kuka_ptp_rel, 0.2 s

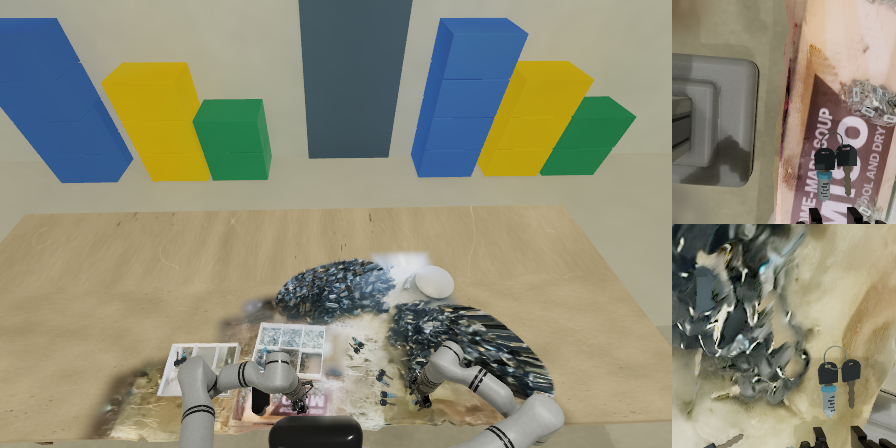R joints 29 52 -119 -109 -93 -81 290, 243 -307 64, -2 6 -100, -92 -39 -1, 25. L joints -63 -95 120 110 109 101 -4, 236 52 83, 1 -14 -99, 100 9 0, 25. Camera -42 -28 1208, 68 -3 -73, -3 -100 1

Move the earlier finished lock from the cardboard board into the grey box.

R: PTP_REL {A1 -0.64, A2 1.94, A3 -1.60, A4 3.69, A5 -1.61, A6 1.15, A7 -2.64}
R: GRIP(24.8)
L: PTP_REL {A1 2.71, A2 -0.72, A3 2.59, A4 -0.33, A5 2.99, A6 -2.17, A7 1.66}
L: GRIP(25.4)
